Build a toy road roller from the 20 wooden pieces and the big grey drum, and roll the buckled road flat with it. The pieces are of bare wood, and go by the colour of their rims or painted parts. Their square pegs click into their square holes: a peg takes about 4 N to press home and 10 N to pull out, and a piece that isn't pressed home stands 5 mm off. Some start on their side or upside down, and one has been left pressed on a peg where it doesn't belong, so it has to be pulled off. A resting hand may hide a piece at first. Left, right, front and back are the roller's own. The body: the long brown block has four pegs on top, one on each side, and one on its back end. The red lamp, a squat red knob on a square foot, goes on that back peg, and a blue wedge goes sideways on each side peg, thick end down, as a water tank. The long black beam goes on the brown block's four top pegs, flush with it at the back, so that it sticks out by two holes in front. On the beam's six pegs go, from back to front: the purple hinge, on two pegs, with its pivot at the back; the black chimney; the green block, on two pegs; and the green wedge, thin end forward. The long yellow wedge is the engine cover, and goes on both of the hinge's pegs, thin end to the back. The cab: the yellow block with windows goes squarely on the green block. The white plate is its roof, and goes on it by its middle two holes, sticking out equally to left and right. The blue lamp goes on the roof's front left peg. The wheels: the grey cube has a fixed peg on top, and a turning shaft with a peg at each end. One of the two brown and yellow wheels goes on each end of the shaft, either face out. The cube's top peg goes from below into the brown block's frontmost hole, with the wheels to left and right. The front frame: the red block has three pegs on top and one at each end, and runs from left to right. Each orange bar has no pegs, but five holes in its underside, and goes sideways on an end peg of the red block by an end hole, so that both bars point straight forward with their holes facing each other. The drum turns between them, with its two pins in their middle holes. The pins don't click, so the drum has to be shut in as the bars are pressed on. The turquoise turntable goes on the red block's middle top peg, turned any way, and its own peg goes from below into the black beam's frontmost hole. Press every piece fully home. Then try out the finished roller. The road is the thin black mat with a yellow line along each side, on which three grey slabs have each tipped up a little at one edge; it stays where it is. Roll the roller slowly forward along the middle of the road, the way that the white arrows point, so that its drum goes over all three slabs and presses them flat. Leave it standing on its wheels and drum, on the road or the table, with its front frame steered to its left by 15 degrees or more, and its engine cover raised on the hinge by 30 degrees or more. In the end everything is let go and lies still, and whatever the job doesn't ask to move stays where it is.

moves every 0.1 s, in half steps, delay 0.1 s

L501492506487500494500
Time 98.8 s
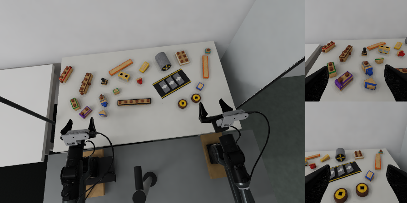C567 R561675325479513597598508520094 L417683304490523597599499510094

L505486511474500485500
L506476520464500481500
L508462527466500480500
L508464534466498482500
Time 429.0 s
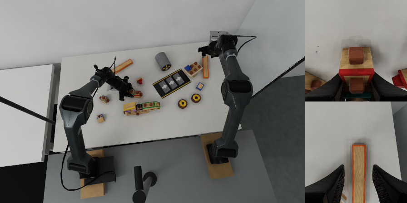C567 R576710411501597524600501494048 L467723354550586494511500599031

hold
hold
hold
R501522506
R503538509
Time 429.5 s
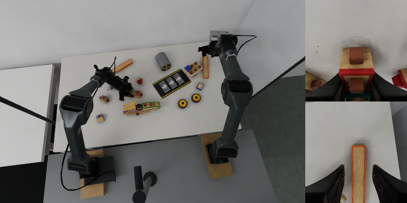C567 R576710412501597525600500494048 L467723354550586494511500599031

R503544509
R503544507
R502540501
R502534501
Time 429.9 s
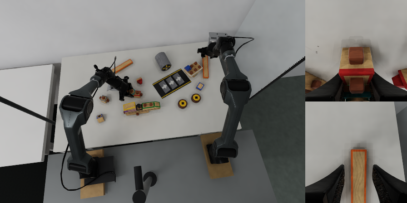C567 R577715414501597525600500494048 L467723354550586494511500599031

R500530500
R500522500
R499520497
R499522497
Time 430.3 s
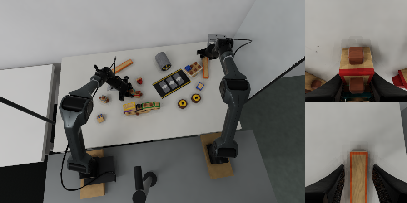C567 R577719414501597525600500494048 L467723354550586494511500599031

R498522499
R499520497
R499514497
R498512496
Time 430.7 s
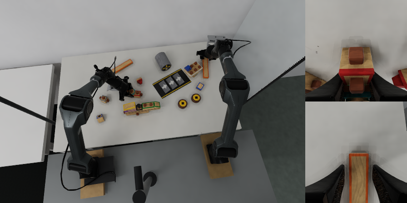C567 R577722415501597525600500494048 L467723354550586494511500599031

R499508494
R498506496
R499504494
R499504494
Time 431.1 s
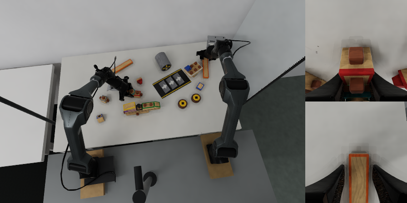C567 R577722415501597525600500494048 L467723354550586494511500599031

R499504494500500500460
R499504494500498500460
R498502496500498500466
R499502497500500500470
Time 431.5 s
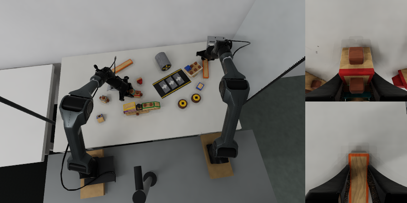C567 R577723415501597525600500494031 L467723354550586494511500599031

R499502497500500500470
R499502497500500500470
hold
hold
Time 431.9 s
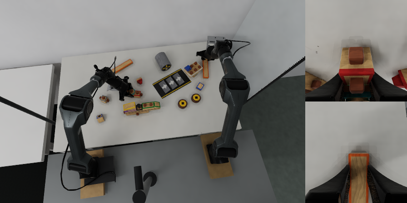C567 R577723414501597526600500494031 L467723354550586494511500599031

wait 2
R499468497 L503468499499498497490
R501434496 L505434496
R482414491499498504490 L512424493500496493490
R465398491504496508490 L516422494504496491490
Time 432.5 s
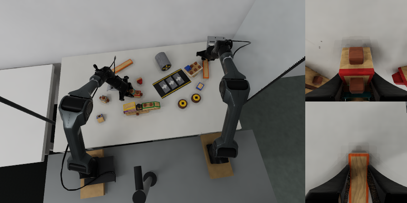C567 R577720413501597523600500494031 L467720354551586494510501600031

R453396491508494510490 L516432494505496489490
R432396484509492515490 L524426489506490480490
R416392475508490520490 L531416482506486473490
R412402470507490522490 L534414482507484471490
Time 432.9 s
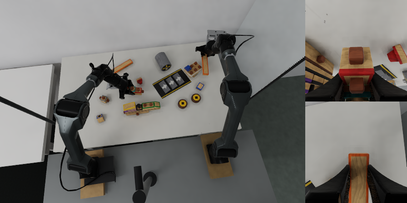C567 R570706411496596526600505497031 L470710353557582498506498600031

R414420467506490520490 L529420488509486472490
R419438466504490519490 L525426490509486472490
R422450463503490521490 L523430491508486474490
R423450461505488522490 L522430493508484474490
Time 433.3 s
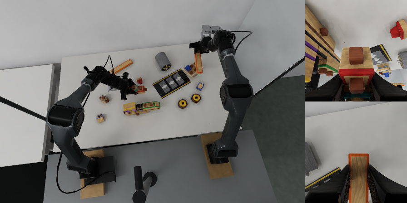C567 R557695406486595529599514503031 L476698349568574504499495600031

R421450460505488522490 L518432495509484475490
R420448462506490523490 L515436495509484475490
R419448463508490524490 L513438494509484475490
R421450464508492524490 L512440496507482476490
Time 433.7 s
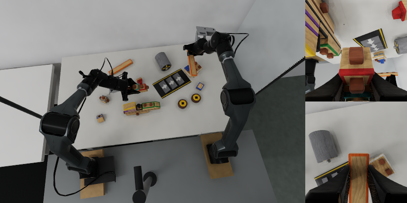C567 R546689398476593528597522510031 L479690346575565512491492599031

R423452461510492525490 L509444497507482476490
R422452458508492527490 L509446497507482476490
R423454457507492526490 L507448497507484476490
R424454455506492528490 L504460498507482476490
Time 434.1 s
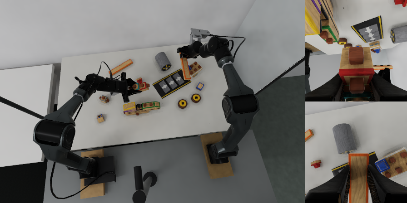C567 R535683390465589529594531515031 L481683344580556520482491598031

R427454452506492528490 L501470498505482477490
R428454453506494528490 L500478500505480477490
R430456449505494529490 L498482506504486483490
R432456448505494529490 L499482509503492488490
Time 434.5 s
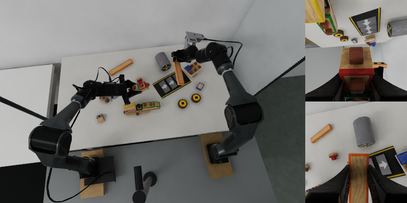C567 R524676379454584529588542521031 L481680342583547530471490595031

R434458447502494530490 L500484507501496491490
R438458445502496530490 L501484506500498493490
R439460443501496532490 L499486504500498493490
R442462443499496531490 L501486506500498493490
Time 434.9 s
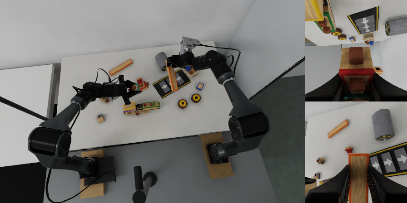C567 R516672369445578528583550525031 L481680343583547531471489595031

R443464441499496531490 L499488504502498494490
R447464439498498532490 L502490501
R453468445497498529490 L501494498
R457472445496500528490
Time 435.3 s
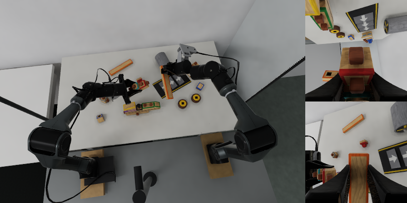C567 R509667355434570527575560528031 L481678344584544532469490595031

R461476450494500527490
R464480457494500527490
R467482466493500524490
R467490481494500520490
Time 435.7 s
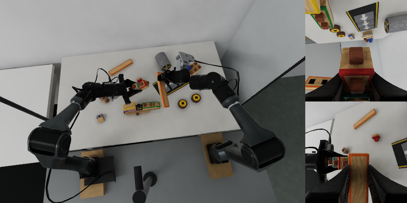C567 R505664346428564527569566529031 L481678343584544532469490595031

R466498490493502514490
R466502497494502513490
R470504502492502512490
R472504503492502512490
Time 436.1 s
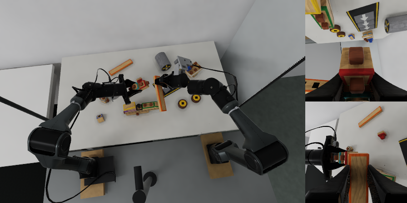C567 R502664342426561527567568530031 L481678343584544532469490595031

R472502503492502512490
R472502503492502512490
R473502504493502510490
R478500507492502509490
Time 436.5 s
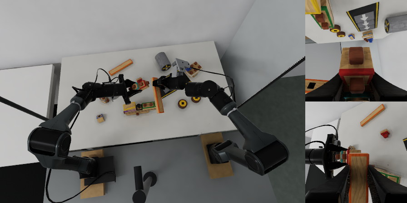C567 R500665341424560527565570529031 L481678343584544532469490595031

R482498510493502507490
R485498509493502507490
R485498512493502507490
R487498513493502507490
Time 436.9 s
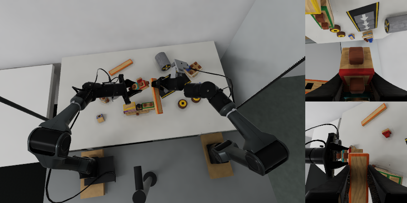C567 R499665340424559527565570530031 L481678343584544532469490595031

R488500511492502509490
R488500511493502507490
R492502509
R496500507
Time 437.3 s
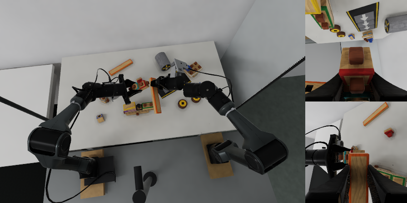C567 R498665341422558526563573527031 L481678343584544532469490595031

R498498503
hold
hold
hold
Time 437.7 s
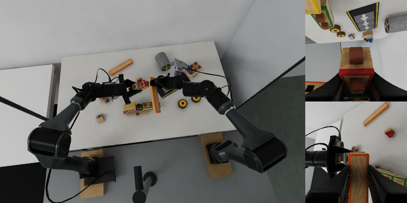C567 R497665342422557525563573527031 L481678343584544532469490595031

hold
R497502501499500497490
R493504500
R489506498
R488512497
R491512496
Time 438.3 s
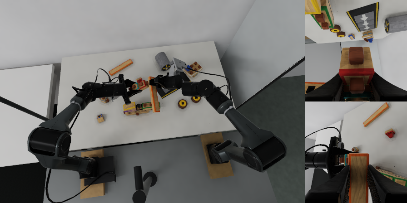C567 R496665342422557526563573526031 L481678343584544532469490595031

R495510497
R498506496
R499506497
R499506497
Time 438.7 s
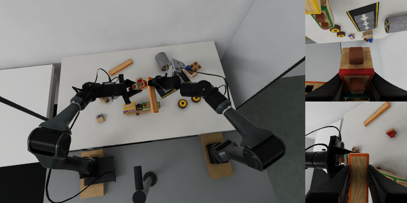C567 R495666342422558526563573527031 L481678343584544532469490595031

R499506497
R501506498
R501504498
R501504498
R501504498
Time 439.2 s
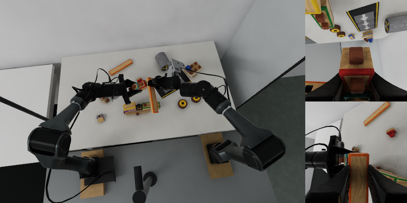C567 R495666342423558525563573526031 L481678343584544532469490595031

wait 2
R503502499
R504504498499500497490
R502504497
R499504497
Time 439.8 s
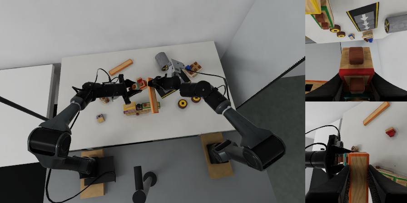C567 R495667341423559525564572526031 L481678343584544532469490595031

R497502498
R497500498
R497502498
R496502499
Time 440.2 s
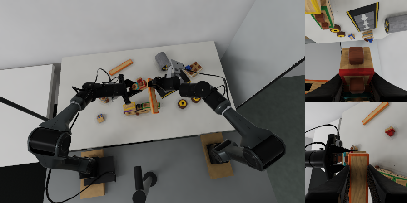C567 R495667341423559525564572526031 L481678343584544532469490595031

R496502499
R497502501
R497502501
R497504501
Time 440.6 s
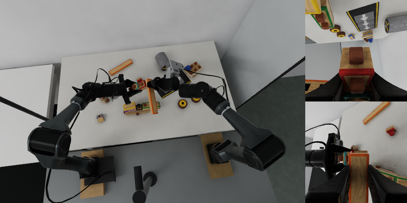C567 R494667341423559525564572527031 L481678343584544532469490595031

R497504501
R498504503
R498506506
R499506509
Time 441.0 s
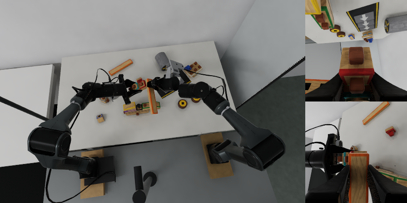C567 R494668341424559526564572527031 L481678343584544532469490595031

R499508509
R498508511
R498508511
R499510512 L503498499
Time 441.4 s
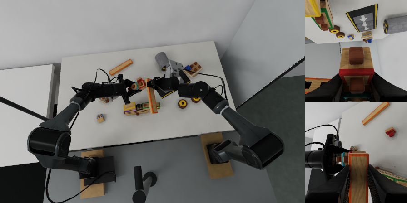C567 R494668342423559526564572527031 L480678344583544533468490594031

R500508507 L503498499
R499506504 L504496498
R499504504 L504496498
R501506503 L504496498
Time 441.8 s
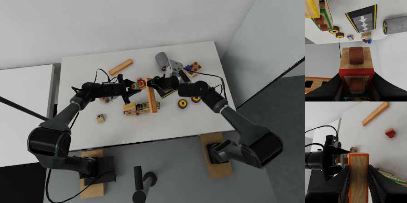C567 R494669343423559526564572527031 L480678344583545533468490594031

R501506503 L504496498
R501504503 L504496498
R502504501
R503504502
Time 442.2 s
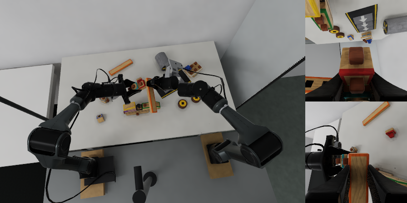C567 R493669343423559525564572527031 L480678344583545533468490594031

R503502502
hold
hold
hold
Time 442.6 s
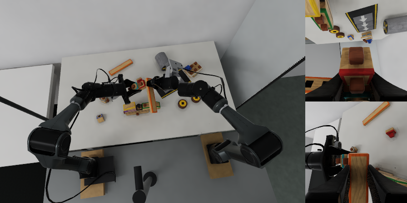C567 R493669343423559525564572527031 L481678344583544533468490594031

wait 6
R499504502496496502490
R499504502493492507490
R498502499488486511490
R498502499487482513490
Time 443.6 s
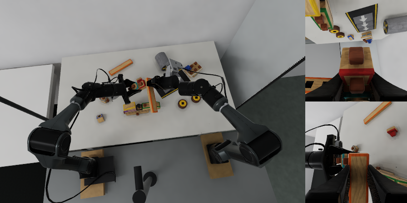C567 R494669343420557520561575526031 L481678344583544533468490594031

R498502499484480513490
R499500497484480513490
R498498496488484511490
R497498493492488509490
